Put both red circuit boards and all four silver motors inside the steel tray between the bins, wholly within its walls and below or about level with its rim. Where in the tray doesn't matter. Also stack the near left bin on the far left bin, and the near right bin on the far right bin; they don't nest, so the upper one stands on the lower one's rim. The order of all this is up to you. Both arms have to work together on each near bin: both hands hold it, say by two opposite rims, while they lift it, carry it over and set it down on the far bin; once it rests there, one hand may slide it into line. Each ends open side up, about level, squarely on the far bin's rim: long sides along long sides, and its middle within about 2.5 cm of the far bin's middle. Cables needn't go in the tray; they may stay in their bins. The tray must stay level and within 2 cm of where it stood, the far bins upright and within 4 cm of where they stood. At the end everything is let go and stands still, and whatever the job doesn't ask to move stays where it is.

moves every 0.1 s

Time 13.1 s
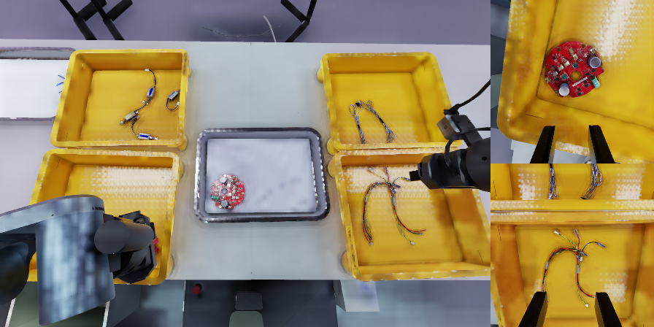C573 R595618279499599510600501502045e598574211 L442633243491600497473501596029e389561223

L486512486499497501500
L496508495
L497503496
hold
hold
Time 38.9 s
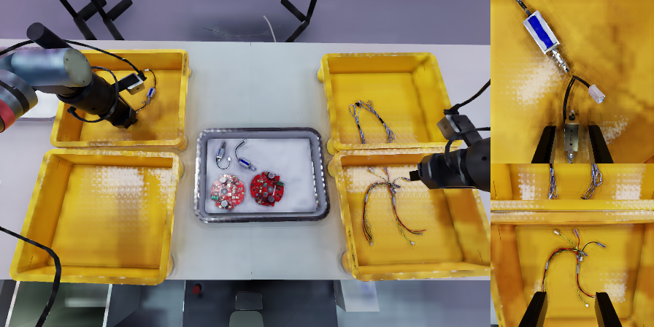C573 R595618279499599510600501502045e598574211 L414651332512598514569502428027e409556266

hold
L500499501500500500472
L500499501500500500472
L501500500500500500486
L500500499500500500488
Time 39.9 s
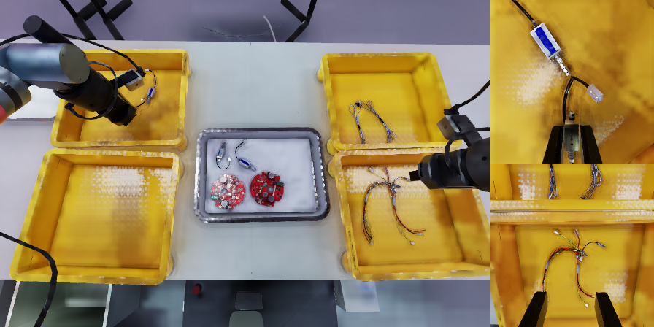C573 R595618279499599510600501502045e598574211 L415646332512598515570502428012e406553266

L506459496
L523461493500503500490
L539469488500504500490
L556481484500506500490
L561489483501506500490
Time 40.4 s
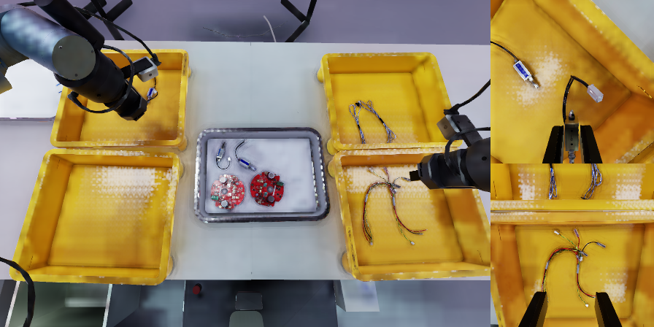C573 R595618279499599510600501502045e598574211 L433631326512598514567503425013e399547264

L566495481500506500490
L568498481500507500490e520518508
L569500482500508499490e526522509
L570502481500507498490
L569504481500506500490
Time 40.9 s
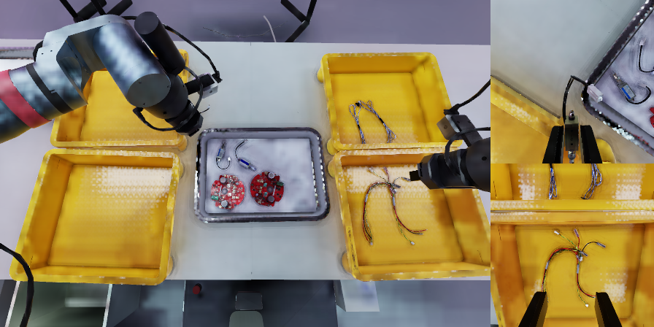C573 R595618279499599510600501502045e598574211 L467631317513598513559503419013e411554268

L569505480500507500490
L569506480500507499490
L567509481500506499490
L564515482500505499490
L559521483500504500490e551519497
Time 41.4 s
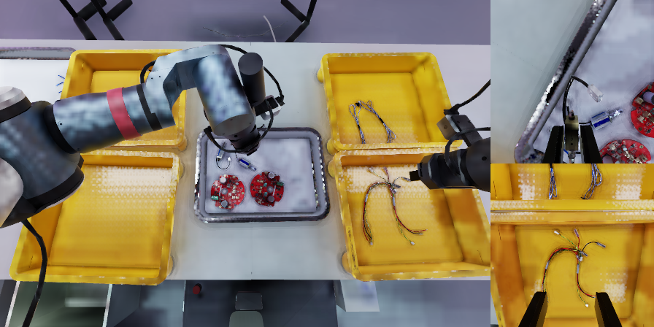C573 R595618279499599510600501502045e598574211 L497636309514598511551502414013e431562273

L540527488e539518492
L523530490500502499490
L507525496
L503517497
L501510499
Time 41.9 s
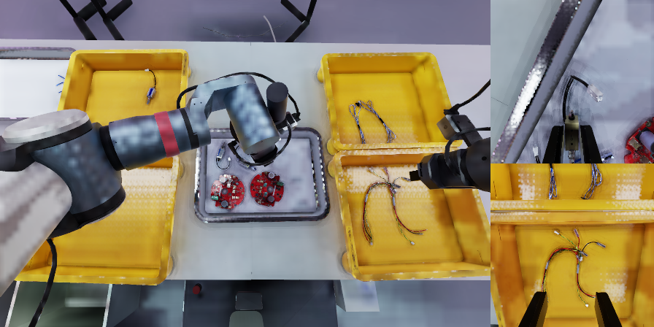C573 R595618279499599510600501502045e598574211 L508648306515598512549503413013e444568270

L501508498
L501504499
L501501498
L501500499
hold
L500501499500500500519
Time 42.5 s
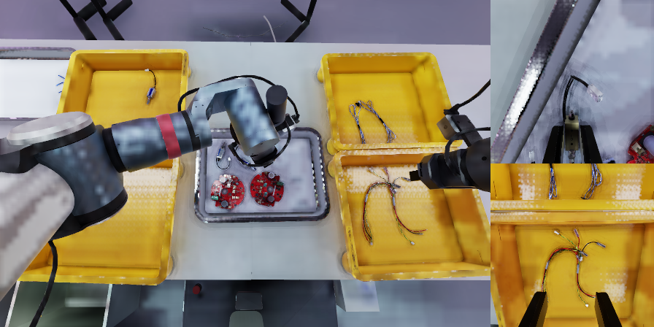C573 R595618279499599510600501502045e598574211 L509650306515598512549503413014e444568269

L500501499500500500519
L501500499500500500515
hold
hold
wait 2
L499493499
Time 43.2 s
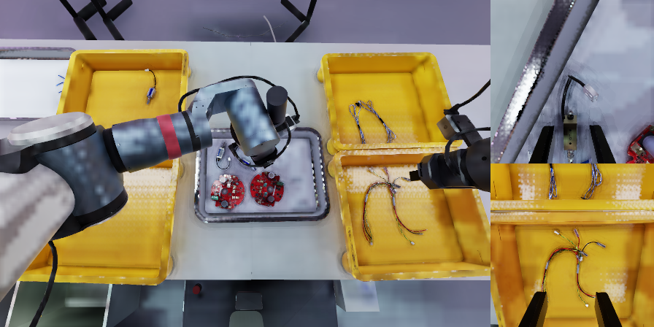C573 R595618279499599510600501502045e598574211 L509649305515598511549503413031e443568270

L498486498
L490472501500497500500
L485459503501495499500
L469461513502492497500
L455469519503489496500
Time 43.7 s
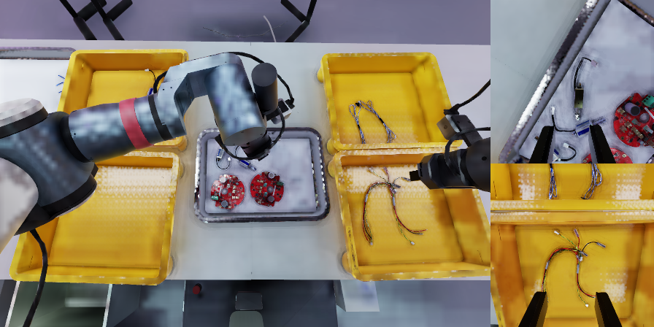C573 R595618279499599510600501502045e598574211 L501633307517597514556502417031e432564271

L440482525503484496500
L438489526503482495500
L434495528504480495500
L435496528505480495500e460496475
L434499528505480496500e466497475
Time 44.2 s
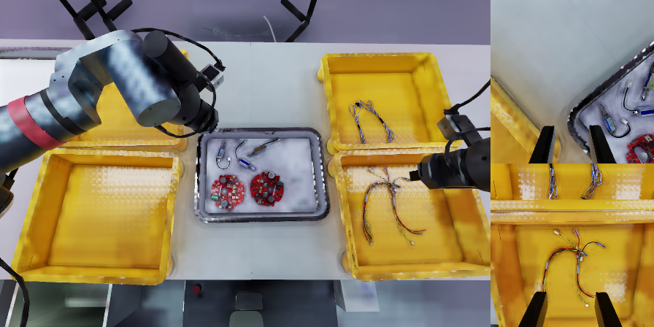C573 R595618279499599510600501502045e598574211 L469628321520594528580501440031e408560262

L436500528506479496500
L435502529506479497500
L434503529506481497500
L436506530505483498500
L437508530505483499500
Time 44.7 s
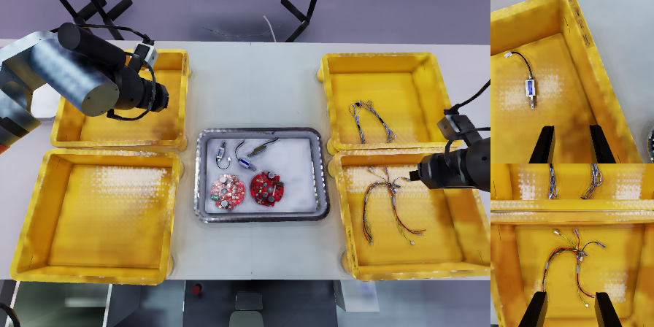C573 R595618279499599510600501502045e598574211 L438630337513589544596500471031e399558255

L452513528504487499500
L464519525503491499500
L485518518501495499500
L497514512
L503507507
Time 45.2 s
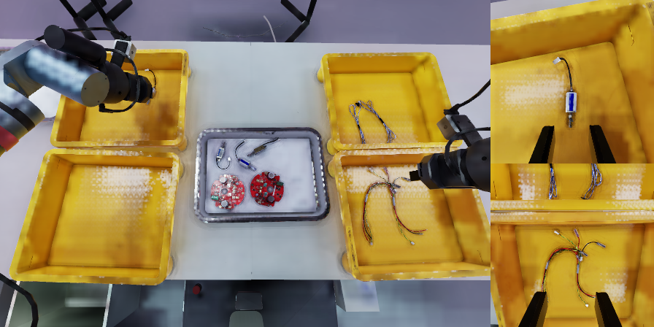C573 R595618279499599510600501502045e598574211 L426638346509587548598500482031e403560257

L501502502e504505499
hold
hold
hold
hold
L499506503
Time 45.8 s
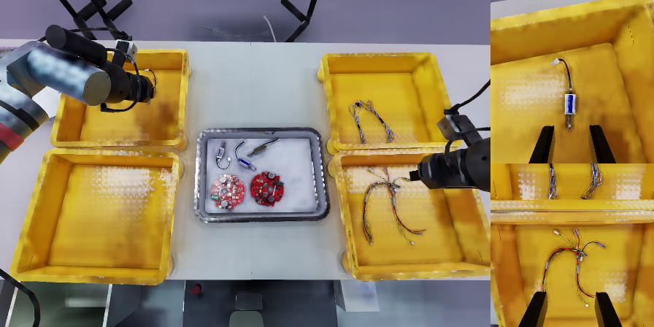C573 R595618279499599510600501502045e598574211 L426639346509587548598500482031e405562257

L500513507
L503519510498499500500
L504522512
L504517510
L504512507
